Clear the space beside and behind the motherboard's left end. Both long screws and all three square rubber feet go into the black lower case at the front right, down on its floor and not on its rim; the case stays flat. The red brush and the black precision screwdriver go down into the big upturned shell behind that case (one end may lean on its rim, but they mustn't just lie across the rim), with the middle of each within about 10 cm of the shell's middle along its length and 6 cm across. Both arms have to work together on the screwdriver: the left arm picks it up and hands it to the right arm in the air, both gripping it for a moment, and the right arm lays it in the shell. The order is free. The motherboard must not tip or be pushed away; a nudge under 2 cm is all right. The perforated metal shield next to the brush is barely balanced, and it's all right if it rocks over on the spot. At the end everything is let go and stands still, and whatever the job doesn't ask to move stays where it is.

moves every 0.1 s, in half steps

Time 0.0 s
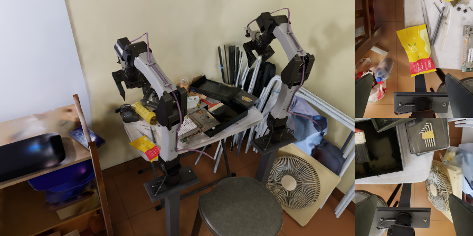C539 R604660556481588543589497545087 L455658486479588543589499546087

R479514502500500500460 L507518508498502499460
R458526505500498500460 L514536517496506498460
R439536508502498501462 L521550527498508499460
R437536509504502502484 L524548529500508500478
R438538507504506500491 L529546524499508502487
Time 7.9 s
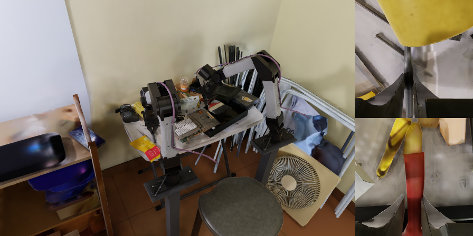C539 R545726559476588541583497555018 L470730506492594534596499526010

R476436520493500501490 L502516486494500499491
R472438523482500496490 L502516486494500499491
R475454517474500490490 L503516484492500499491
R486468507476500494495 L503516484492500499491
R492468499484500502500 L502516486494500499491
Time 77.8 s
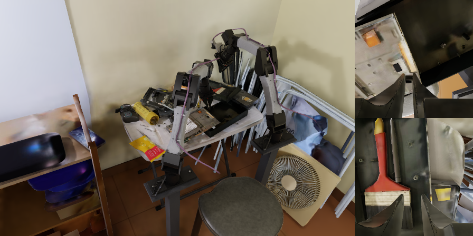C539 R569698606465584541576500565021 L546707532517595525594476526008

L570494536514510504492
L570502534512510503492
L561520530512510503492
L556534527512510503492
L537548525512510503492
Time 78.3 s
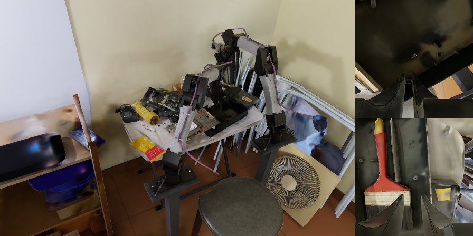C539 R569698606465584541576500565021 L562713536521594528595474515008

L523556521512510503492
L504542511508508506492
L491550500502506510492
L490552502503506508492
L490554502503506508492
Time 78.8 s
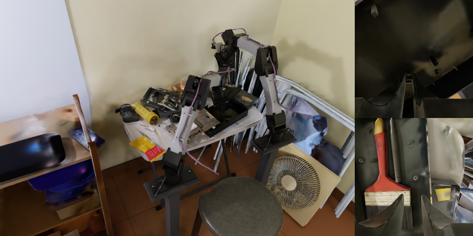C539 R569698606465584541576500565021 L565722538523592532595472511008

L488544497500506509492
L488536497501504507492
L489530500502504505492
L489526500502504505492
L491520500502504505492
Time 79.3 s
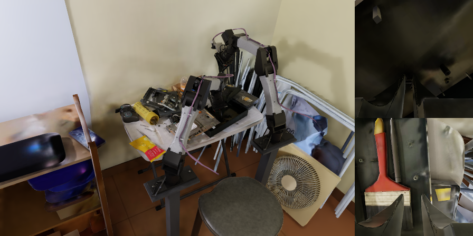C539 R569698606465584541576500565021 L565728537523592531596473510008

L489520500502504505492
L488520497502502505492
L485524493501502507492
L484528491501502507492
L484528491499502506492
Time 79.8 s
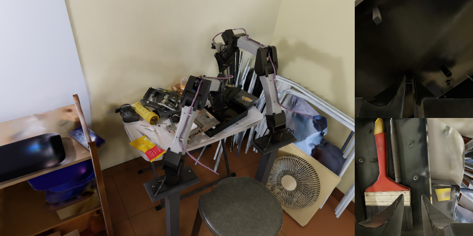C539 R569698606465584541576500565021 L565728537524591533596472510008

L484528491499502508492
L486528492497502507492
L484528491496502509492
L486528492496502509492
L485528493497502507492
L485526493497502507492
L486528492496502509492
L486528492497502507492
L485526493497502507492
L484528491496502509492
L492486507505502504514
L501446522511502500510
L503420523513500501507
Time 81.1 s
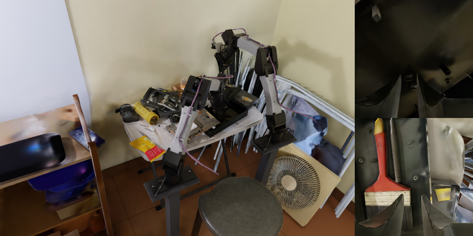C539 R569698606465584541576500565021 L565727537524592533596472510018

L501400527513496501500
L490382522514488504500
L477368516512478508500
L458376510514472508500
L445382510517470506500
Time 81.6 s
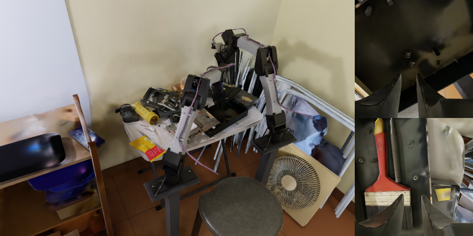C539 R569698606465584541576500565021 L562713536516594532596478517018

L427402502517470506500
L416414497515470505500
L398436492512470508500
L394456487509470509500
L394470483507470510500
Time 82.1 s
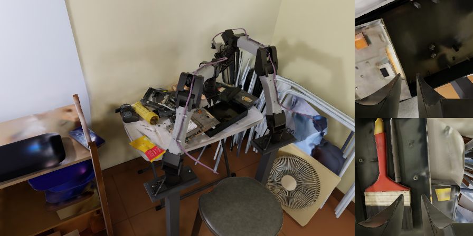C539 R569698606465584541576500565021 L547706533507593535593481532018

L398470483508472510500
L401466486511472509500
L401462486511472509500
L399464485511472509500
L397466485510472511500
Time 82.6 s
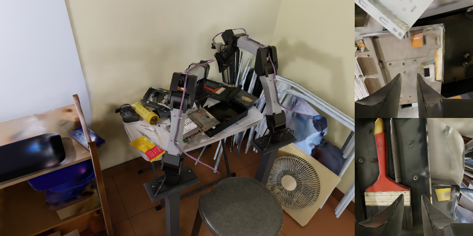C539 R569698606465584541576500565021 L530706528497594534587486547018

L398470483510472511500
L400470484510472511500
L401472482510472511500
L399472481510472511500
L399474481510472513500
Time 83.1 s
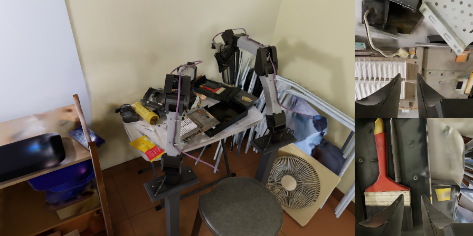C539 R569698606465584541576500565021 L513706523487594532579491561018

L399474481510472513500
L400474479507474514500
L399474477507474514500
L400474475507474514500
L399476472507474514500
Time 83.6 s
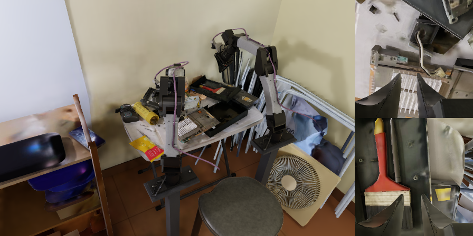C539 R569698606465584541576500565021 L495706519477593528568494573018

L400478473507474514500
L400478473506476516500
L401484471506476516500
L401490471503478517500
L410506471503478517500
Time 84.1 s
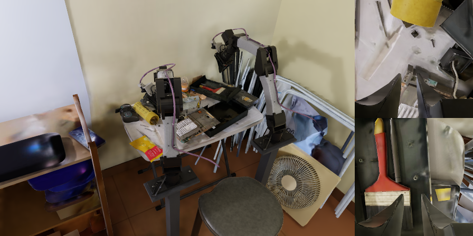C539 R569698606465584541576500565021 L478707515469592523554497584018

L422518474502480516500
L444512477501486513500
L457512483502486514500
L466516489502486514500
L469514486501488513500
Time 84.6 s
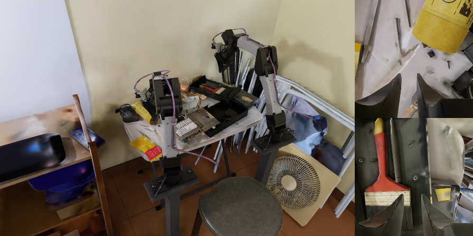C539 R569698606465584541576500565021 L472713513463591521548499588018

L466512487501486513500
L466514489501486512500
L464514488500486511500
L466514487500488511500
L470514489500490511500
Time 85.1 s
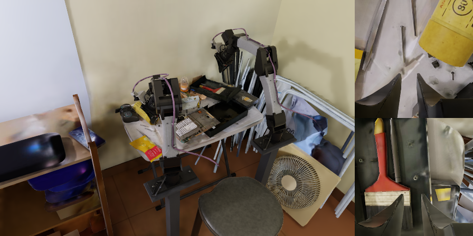C539 R569698606465584541576500565021 L469717512460589520544499590018

L473514488498490510500
L473512488498490510500
L473512488498490510500
L474508489499492508500
L476502489499494508500
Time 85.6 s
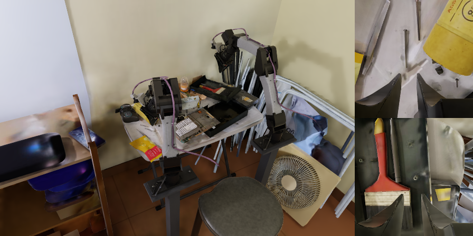C539 R569698606465584541576500565021 L468719512458589519542500591018

L478500490499494508500
L480498491499494508500
L480498491499494508500
L480498491499496508500
L480498491499496508500
L480498491499496508500
L480498491499496508500
L480496491499496508500
L480496491499496508500
L480496491499496506500
L480496491499496508500
L480496491499496508500
L481496494499496506500
L482496492499496506500
L482496492499496508500
L481496494499496508500
L482496492499496506500
L482496492499496506500
L481496494499496506500
L482496492499496506500
L481496494499496506500
L482496492499496508500
L481496494499496506500
L481496494499496506500
L482496492499496506500
L482496492499496506500
L481496494499496506500
L480514491499496506500
L480528491499496506500
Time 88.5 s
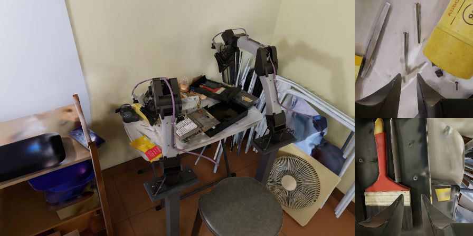C539 R569698606465584541576500565021 L467721512458588520541499591018

L480536487495496506500
L482528486495496506500
L482520487497496507500
L481516489498496505500
L481516489497496507500
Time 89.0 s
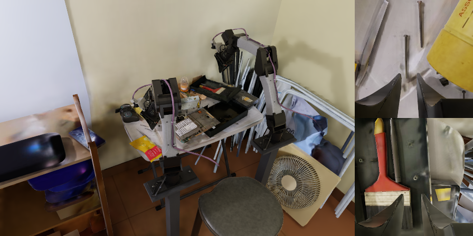C539 R569698606465584541576500565021 L467726511458589519541500591018

L481518489497496507500
L481512489497496507500
L481512489497496507500
L480512491499496506500
L481512489499496506500
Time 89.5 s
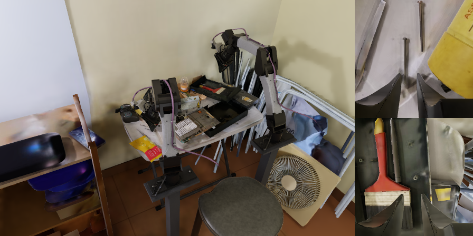C539 R569698606465584541576500565021 L467729512458588520541499591018

L482508487497496507500
L483508484495496506500
L483508484495496506500
L483508484495496506500
L483508484495496506500
L484508482493496506500
L484508482493496506500
L485508485494496504500
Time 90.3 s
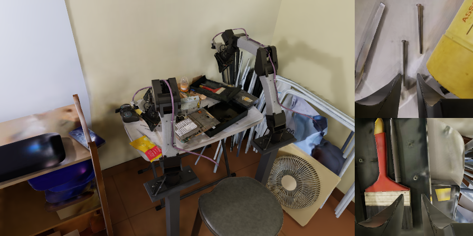C539 R569698606465584541576500565021 L467729512457588520540499591018

L485508485494498504500
L485508485494498504500
L485508485494498504500
L486508483494498504500
L486508483494498504500
L488508484494498504482
L488508484494498504482
L489508484494498504493
L489508484494498504500
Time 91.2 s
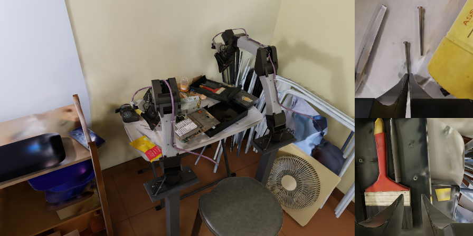C539 R569698606465584541576500565021 L466729512456588520540498592002

L490508483494498504500
L490508483494498504500
L490508483494498504499
L490508483494498504499
L490508483494498504499
L490508483494498504499
L490508483494498504499
L490508483494498504499
L489508484494498504499
L490508483494498504499
L487484499500498504499
L483460514508498506499
L484432517508500506499
L485404515508502506499
L496370529514512504499
L509344539520522500499
L531358544521526498499
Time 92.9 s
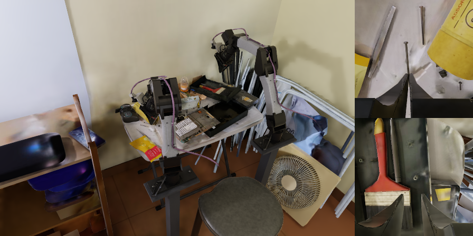C539 R569698606465584541576500565021 L466716512458589520543501590002

L550382544520528496499
L572416541514528493499
L585434540512528492499
L589446542515528491499
L589456542515526491499
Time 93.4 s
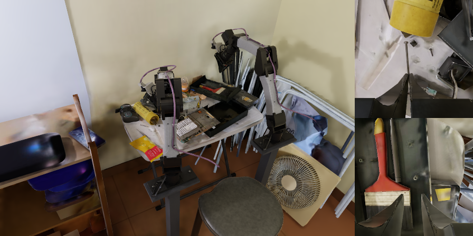C539 R569698606465584541576500565021 L480707517466590528558496582002

L588464537513524490499
L589466540511522490499
L589472540509522489499
L592476539509520489499
L592476535509520489499
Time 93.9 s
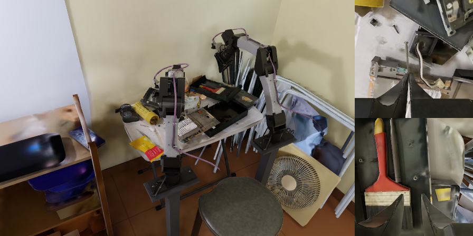C539 R569698606465584541576500565021 L497707522475590535570492571002

L593474537509520489499
L592472539509520489499
L595474538508522488499
L596476536508522488499
L596476534508522486499
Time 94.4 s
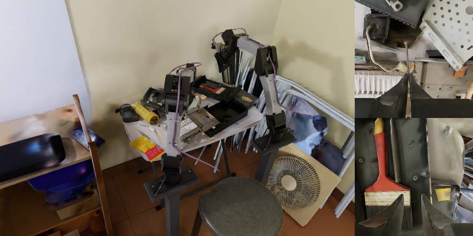C539 R569698606465584541576500565021 L514707528484591538579488560002

L596474534508522486499
L596474536508522486499
L597472537508522486499
L598474535508522486499
L599474533508522486499
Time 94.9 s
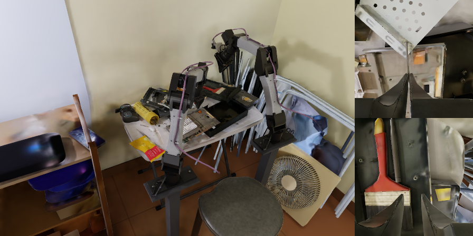C539 R569698606465584541576500565021 L531708533495591541586483549002

L600474532506524487499
L600474532506524487499
L599474529506524487499
L598476526506526487499
L598476526506528487499
